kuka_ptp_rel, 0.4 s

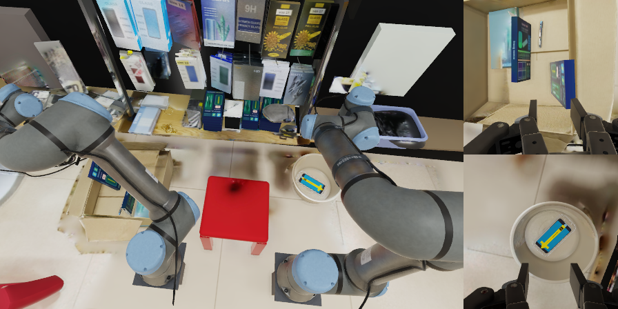R joints -87 -94 -114 -62 90 -102, 479 -361 443, 0 0 -100, 97 25 0, 42. L joints -28 -130 -73 -89 88 239, 419 737 354, -14 -36 -92, -8 93 -35, 35. Camera -127 3 1320, 52 3 -85, 10 -99 3

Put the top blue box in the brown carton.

END
